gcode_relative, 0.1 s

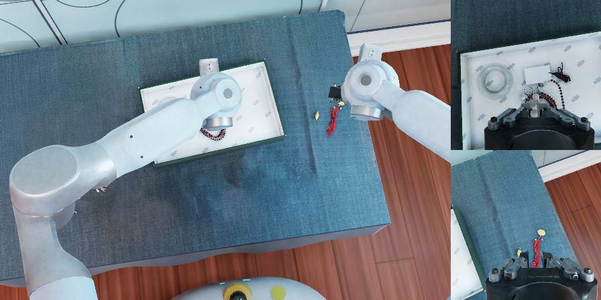R 544 -311 128, 27 -7 -96, -34 -94 -3, 20. L 573 11 78, 25 7 -97, -4 -100 -8, 13. Camera 133 25 1274, 28 -4 -96, -14 -99 0

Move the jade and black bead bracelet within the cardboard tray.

T1 G91 G1 X0.0 Y0.0 Z0.0 A0.0 B0.0 C0.0 S20.0
T2 G91 G1 X-0.9 Y1.5 Z-0.3 A0.0 B0.0 C0.0 S6.4
